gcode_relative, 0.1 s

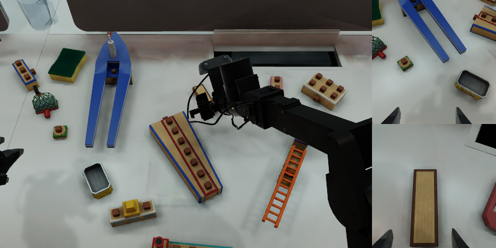R 535 -61 56, 63 29 -72, 43 -90 1, 52. L 306 322 188, 67 -37 -64, -48 -88 1, 47. Camera -3 -8 719, 57 2 -82, 3 -100 0

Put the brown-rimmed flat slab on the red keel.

T1 G91 G1 X2.3 Y1.3 Z-2.6
T2 G91 G1 X0.0 Y0.0 Z0.0 A0.0 B0.0 C0.0 S47.5
